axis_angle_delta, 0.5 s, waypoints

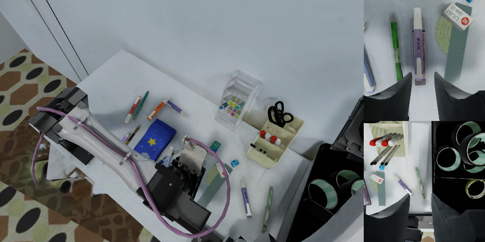R 283 -353 317, 49 -1 -87, 1 -100 2, 30. L 112 -114 73, 71 0 -70, 10 -99 10, 30. Camera -36 -187 717, 40 28 -87, 58 -82 0

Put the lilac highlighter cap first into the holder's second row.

right position: 0.0 0.0 0.0; gripper: 3.0
left position: 0.0 0.5 -4.4; rotation: 0.99 0.11 0.02 6.0; gripper: 3.0
